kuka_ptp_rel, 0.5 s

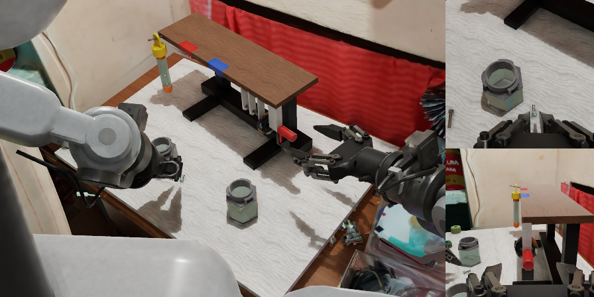R joints 24 -9 -81 121 72 7 -19, 462 -200 168, 67 70 -26, 72 -69 0, 72. L joints 127 64 -82 -120 -150 -8 -58, 468 39 72, 57 -7 -82, -12 -99 0, 14. Camera -123 -199 736, 69 16 -70, 12 -99 -12

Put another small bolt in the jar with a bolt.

R: GRIP(72.7)
L: PTP_REL {A1 0.72, A2 0.09, A3 -0.09, A4 0.40, A5 0.32, A6 0.21, A7 -0.31}
L: GRIP(14.2)
